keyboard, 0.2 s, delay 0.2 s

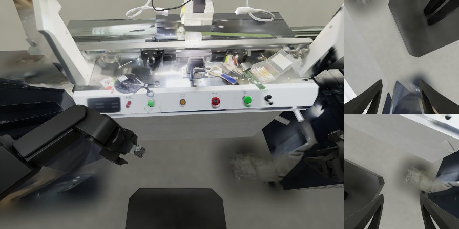R 490 531 137, -21 86 46, 90 -2 44, 55. L -149 532 150, 23 97 -11, -41 -1 -91, 55. Base. Camera 642, 0 87 50, 100 0 0

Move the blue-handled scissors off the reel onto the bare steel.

B 10 0 0.0
